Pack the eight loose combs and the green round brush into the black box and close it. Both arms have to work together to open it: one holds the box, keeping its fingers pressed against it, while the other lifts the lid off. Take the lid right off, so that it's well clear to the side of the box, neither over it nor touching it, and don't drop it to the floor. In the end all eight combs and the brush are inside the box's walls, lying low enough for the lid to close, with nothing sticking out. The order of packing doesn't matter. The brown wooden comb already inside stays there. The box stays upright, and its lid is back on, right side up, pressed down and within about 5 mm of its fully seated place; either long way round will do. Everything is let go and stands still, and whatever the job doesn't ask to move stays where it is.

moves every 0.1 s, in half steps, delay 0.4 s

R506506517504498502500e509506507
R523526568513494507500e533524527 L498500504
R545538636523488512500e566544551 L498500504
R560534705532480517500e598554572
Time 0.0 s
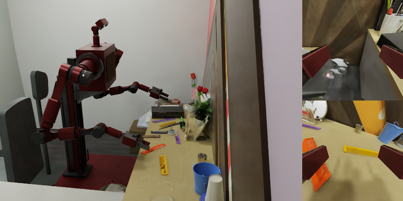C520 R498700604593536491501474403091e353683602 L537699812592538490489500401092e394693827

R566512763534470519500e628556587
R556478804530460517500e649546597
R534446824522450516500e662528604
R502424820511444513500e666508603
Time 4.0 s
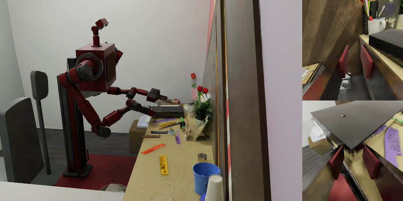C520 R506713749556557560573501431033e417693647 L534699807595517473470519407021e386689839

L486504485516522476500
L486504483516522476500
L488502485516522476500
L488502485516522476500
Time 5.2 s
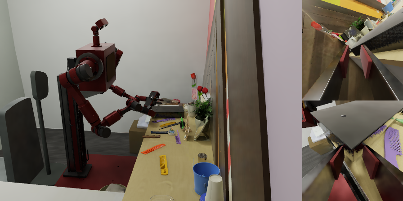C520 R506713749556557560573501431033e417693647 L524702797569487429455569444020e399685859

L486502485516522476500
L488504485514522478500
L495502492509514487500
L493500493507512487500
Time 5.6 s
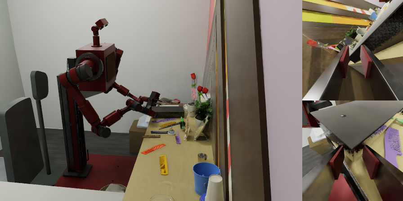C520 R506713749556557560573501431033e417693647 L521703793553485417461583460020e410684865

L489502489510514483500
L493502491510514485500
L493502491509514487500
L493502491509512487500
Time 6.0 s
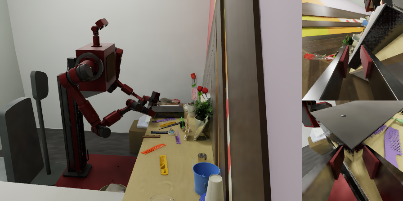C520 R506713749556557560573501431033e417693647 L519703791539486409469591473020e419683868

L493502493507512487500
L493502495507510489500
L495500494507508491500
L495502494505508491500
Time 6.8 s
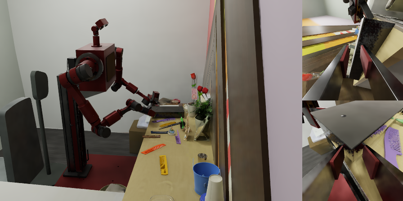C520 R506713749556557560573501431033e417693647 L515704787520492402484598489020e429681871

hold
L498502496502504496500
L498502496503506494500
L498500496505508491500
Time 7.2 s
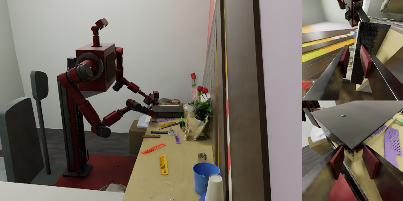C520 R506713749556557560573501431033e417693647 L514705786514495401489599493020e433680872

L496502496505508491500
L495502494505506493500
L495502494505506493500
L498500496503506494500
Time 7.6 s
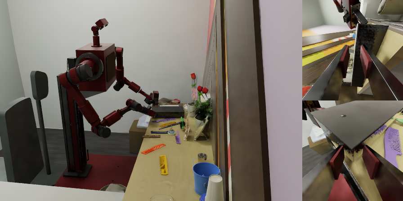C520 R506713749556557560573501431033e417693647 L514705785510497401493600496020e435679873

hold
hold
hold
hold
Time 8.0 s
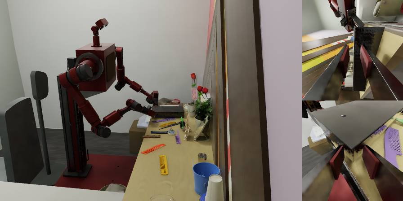C520 R506713749556557560573501431033e417693647 L513705784505500400498600500020e437678873

L500502498
L500502496
L501500494
L501500494
L500502496
L500502496
L501502494
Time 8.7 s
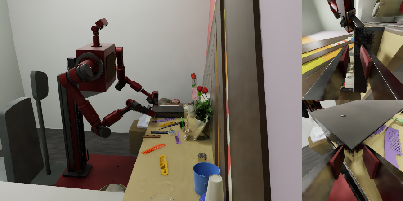C520 R506713749556557560573501431033e417693647 L513705784504500400499600500020e438678873

L501502494
L501500494
L501500494
L499502494
L499502494
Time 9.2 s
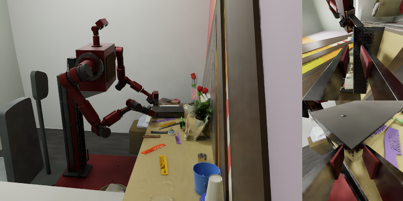C520 R506713749556557560573501431033e417693647 L513706783504501400500600501020e438678873

hold
L500500496
L501500494
L502500496
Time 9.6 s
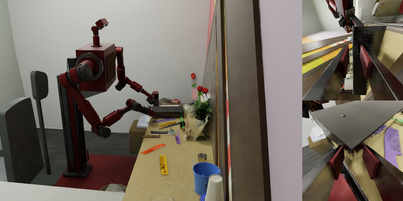C520 R506713749556557560573501431033e417693647 L513706782504501400500600501020e439678872

L500500496
L499500494
L500500496
L500500496
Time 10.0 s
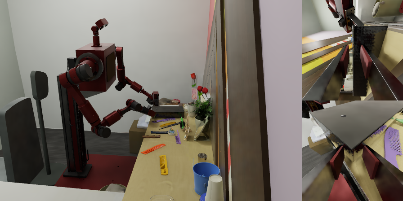C520 R506713749556557560573501431033e417693647 L513706781504501400500600501020e439679872

L501500494
L502500496
L500500496
L499502494
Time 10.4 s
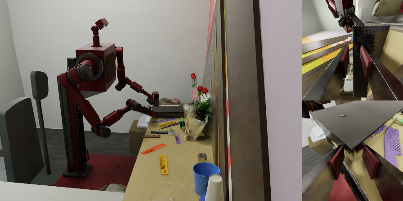C520 R506713749556557560573501431033e417693647 L513706780504501400500600501020e439679872

L499502494
L500500496
L500500500
L500500500
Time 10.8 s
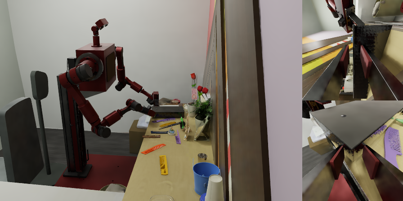C520 R506713749556557560573501431033e417693647 L513706779504501400500600501020e439679871

L500500500
L500500502
hold
L500500502500500500480
L500500504500500500480
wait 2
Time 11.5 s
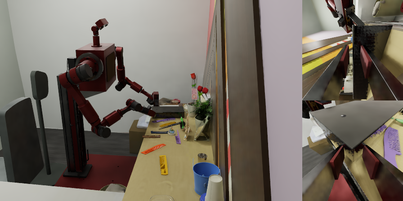C520 R506713749556557560573501431033e417693647 L513706779504501400500600501020e439679871

L496496500
L494494501
L498490502
L498488502
L498486502
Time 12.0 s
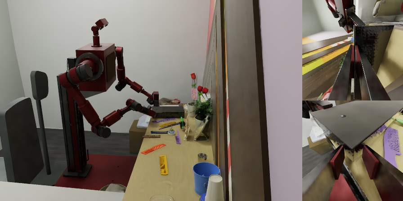C520 R506713749556557560573501431032e417693647 L513705779504501400500600501002e439679871

L498484502
L500490500
hold
hold
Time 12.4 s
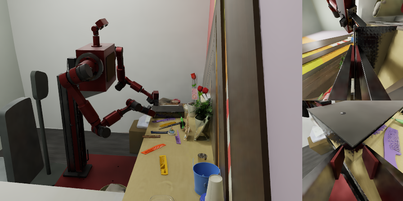C520 R506713749556557560573501431032e417693647 L513703779504501400499600501002e438679872

hold
R500500500500500500494 L502494502
R500500500500500500494 L504492502
L504492502
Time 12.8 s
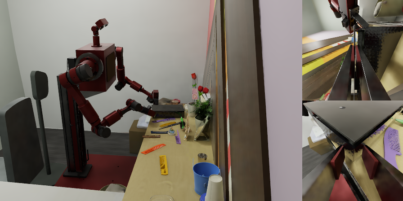C520 R506713749556557560573501431031e417693647 L513702779504501400499600501002e438678873

L504492502
L502494502
L502494500
L502492500
L500492500
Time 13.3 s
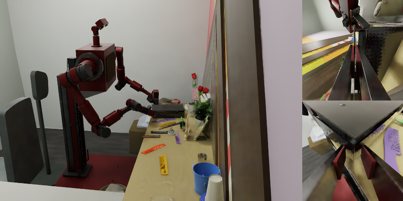C520 R506713749556557560573501431027e417693647 L513701779504501400499600501002e438678873

L500494500
L502494500
L502492500
L500492502
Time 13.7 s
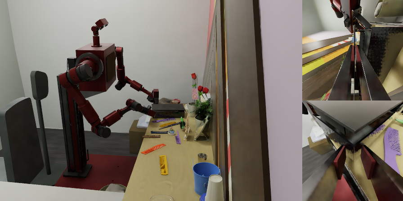C520 R506713749556557560573501431027e417693647 L513699779504501400499600500002e438678874

L500494502
L502494500
L502492500
L500494500
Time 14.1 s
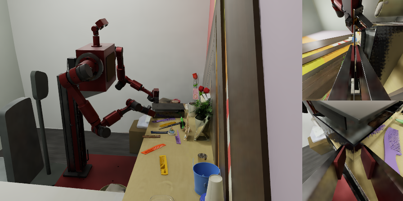C520 R506713749556557560573501431027e417693647 L513698779504501400499600501002e438677874

L500496500
hold
hold
hold
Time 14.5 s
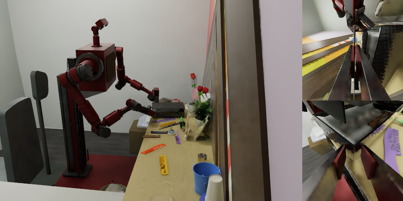C520 R506713749556557560573501431027e417693647 L513696779504500400500600500002e438677875

hold
L501502524e499494508
L501502586502500502499e497476532
L502492653502502504499e496454555
L500470691e497438567
L496448695e495432567
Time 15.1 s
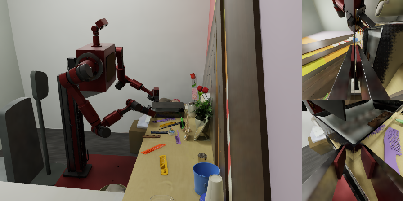C520 R506713749556557560573501431027e417693647 L514696780504500400500600500002e438675876

L493440666500498496499e494440555
L495454603e496460535
L498482538e497484514
L499498506
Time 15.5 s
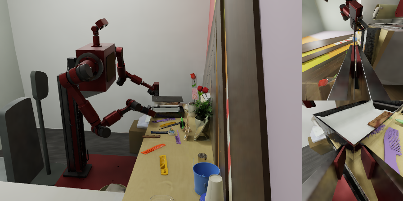C520 R506713749556557560573501431027e417693647 L514693808503501400498600501002e438668885

hold
hold
hold
hold
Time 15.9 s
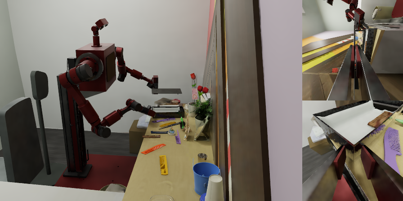C520 R506713749556557560573501431027e417693647 L513684832504501400500600501002e437659893

R500500500500500500509
R500500500500500500509
hold
hold
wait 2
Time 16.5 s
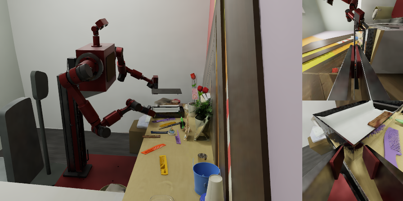C520 R506713749556557560573501431034e417693647 L513684832504501400500600501002e437659893

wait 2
R484470484
R469440469
R509432473491488495500
R554434478483478490500
R543458487489486493500
R510488499
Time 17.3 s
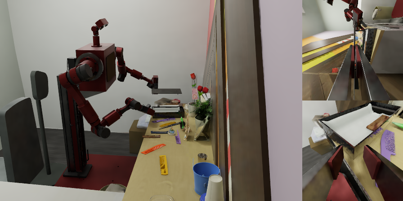C520 R504708747556557560573501432035e418693646 L513684832504501400500600501002e437659893

hold
hold
hold
R506502499e502500500
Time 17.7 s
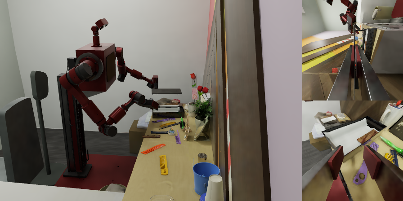C520 R510697744553559561579492439035e429690644 L513684832504501400500600501002e437659893

R518510496494496497500e512496499
R533518492487490493500e526490499
R551522491483484494500e540484500
R563524487481482492500e552478501
R573522482479480490500e558474500
R578520480477476490500e562468501
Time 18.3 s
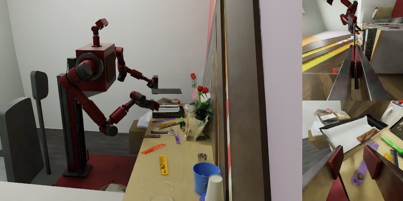C520 R512699743552561561581489442035e431690643 L513684832504501400500600501002e437659893

R580514479479474490500e564464501
R580508477481474490500e564462499
R578504476483476492500e562458499
R572498478487476491500e557458502
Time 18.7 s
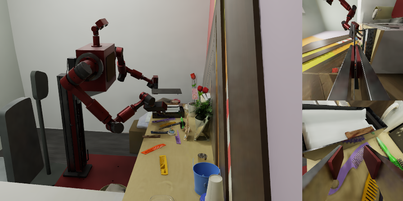C520 R526704740547567558587475458035e442685643 L513684832504501400500600501002e437659893

R564492481489478491500e550460501
R554488482491482493500e544462501
R543488487493484493500e536468500
R531490491495488494500e526476501
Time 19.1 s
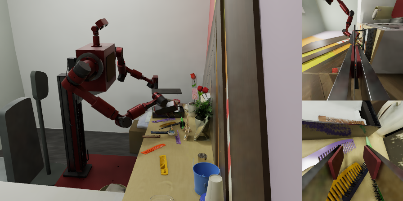C520 R543706735540572556591463481036e456676644 L513684832504501400500600501002e437659893

R517494494498492498500e514484503
R506498499e506494501
hold
hold
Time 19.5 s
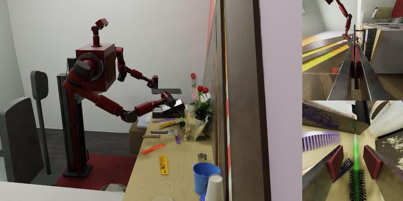C520 R554705732537574557590457497036e464669644 L513684832504501400500600501002e437659893

hold
hold
R508514503e501498506
R521542510e502492516
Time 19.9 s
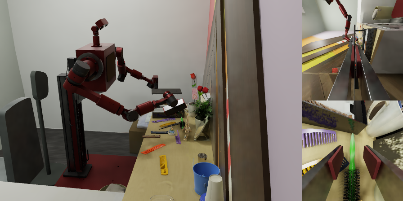C520 R556704731536574558590457499036e466667644 L513684832504501400500600501002e437659893

R521546510e502492518
R509520505e501496508
hold
hold
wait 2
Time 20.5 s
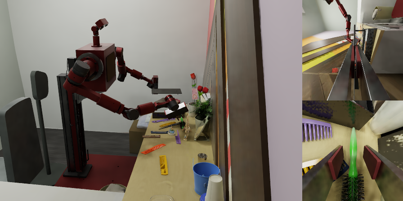C520 R559711732535574557590457499036e467666647 L513684832504501400500600501002e437659893

R502502502500502500489
R502504502500502500489
R502504502
R504504504
R504504504
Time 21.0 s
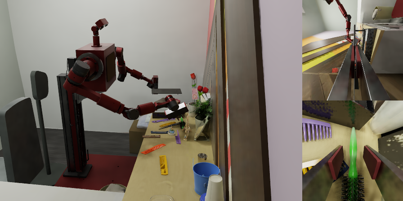C520 R559711733535574557590457499032e467666647 L513684832504501400500600501002e437659893

R502504504
R502504504
R502504504
R502506502
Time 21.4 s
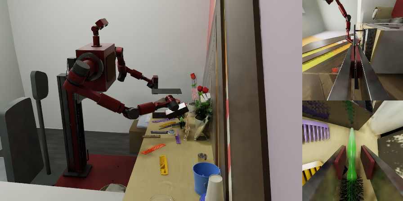C520 R560712733536574557590457498025e467665648 L513684832504501400500600501002e437659893

R502506502
R502506500e493502513
Re491502511
R498504502
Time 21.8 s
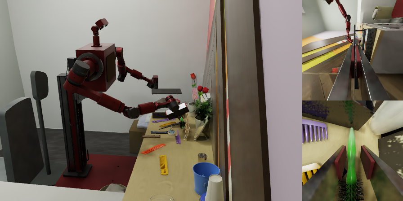C520 R560713734536574557590457498025e467665649 L513684832504501400500600501002e437659893

R500506500
R500504500
R500504500
R500506500
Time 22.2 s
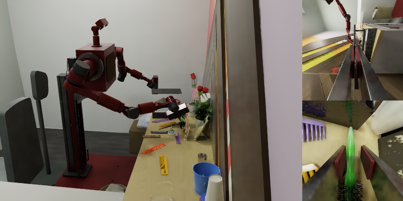C520 R561713734536573557590457498025e467664650 L513684832504501400500600501002e437659893

R500504500
R500504500
R500506500
R500506500
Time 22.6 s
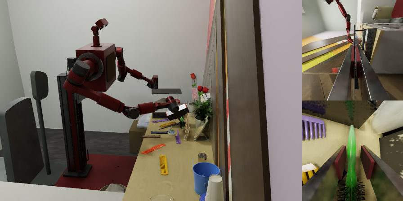C520 R561714734536574557590457499025e467664651 L513684832504501400500600501002e437659893

R500500500
hold
hold
hold
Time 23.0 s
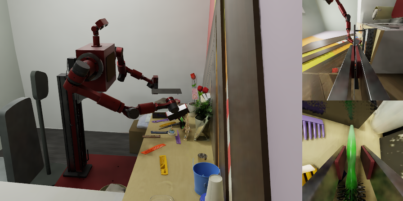C520 R561715734536573558590457498025e467664651 L513684832504501400500600501002e437659893

R500502498
R499502494
R499500494
R499500494
R499500494
R499500492
R499500492
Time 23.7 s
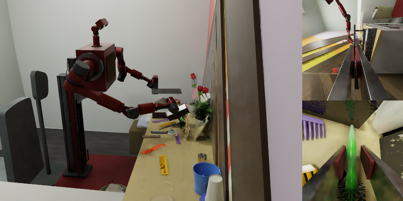C520 R561715734536573558590457498025e466665651 L513684832504501400500600501002e437659893

R499500494
hold
hold
hold
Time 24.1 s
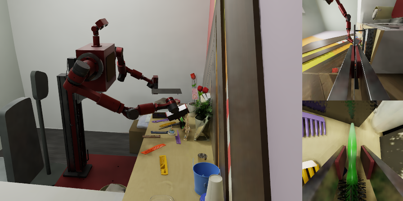C520 R561715733536573558590457498025e466665650 L513684832504501400500600501002e437659893

hold
R500506500500500500475
R500512500500500500475
R500508500500500500493
R500502502500500500493
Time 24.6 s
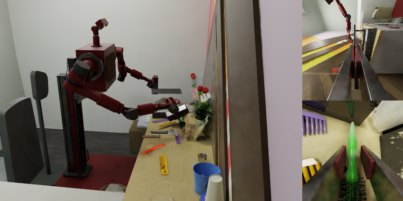C520 R561715732536573558590457498025e466666649 L513684832504501400500600501002e437659893

R500500502500500500494
hold
R500466498
R500430498
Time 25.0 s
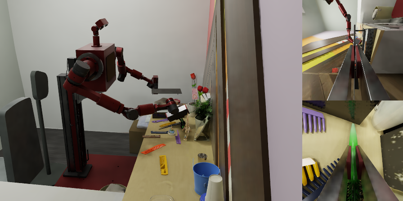C520 R561716732536573558590456498007e466666649 L513684832504501400500600501002e437659893

R470422505507512505494
R443424508513526511494
R432428507513528513494
R433426509513528513494
R433428509511528513494
